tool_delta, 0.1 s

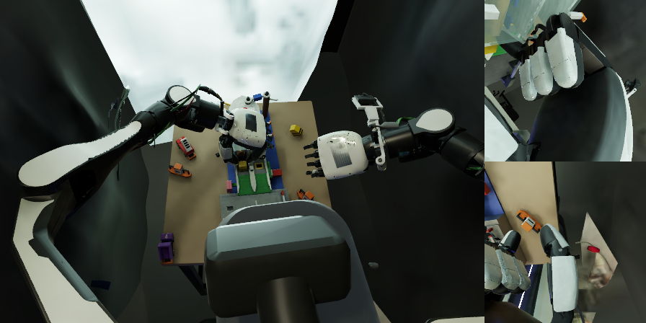R 212 639 353, 1 97 -25, 100 1 9, 28, tips 43 100 66, 46 46 72, 22 75 5, 35 74 -9, 46 75 -28. L 8 693 408, 5 78 -63, 99 3 12, 18, tips 40 -95 71, 39 -51 72, 22 -73 14, 35 -74 -2, 50 -73 -16. Camera 765, 1 86 51, 100 -1 0

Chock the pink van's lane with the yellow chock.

R500500500500500500504t500500500i500501500 L501500501501501501507t500500500i500500500
